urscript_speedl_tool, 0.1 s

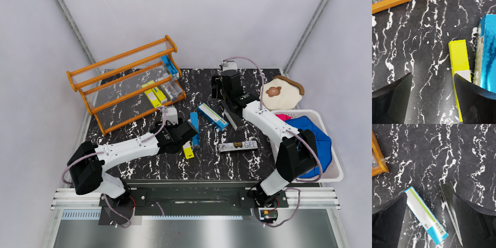R 147 727 610, -9 46 88, 100 1 9, 67. L -87 804 432, -17 57 81, 98 3 19, 61. Camera 941, -2 86 51, 100 2 0

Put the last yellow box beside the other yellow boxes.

speedl(in_tool([0.105, 0.146, -0.057, -0.18, 0.10, 0.13]), a=5) # right
rq_move(49) # right
speedl(in_tool([-0.149, 0.137, -0.076, 0.06, -0.06, 0.00]), a=5) # left
rq_move(70) # left
